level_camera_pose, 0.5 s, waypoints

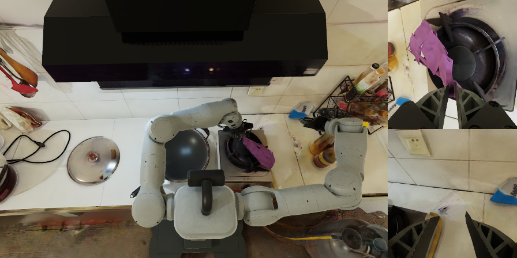R 591 967 598, -30 71 64, 95 17 26, 42. L 266 1007 513, 42 91 -1, -91 42 2, 10. Camera 1276, 1 87 48, 100 -1 0
R648742399470571564595517526042 L566752378542591499409542502010

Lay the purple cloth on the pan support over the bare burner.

R648742399469571564595517526042 L562761380535594499406535502000
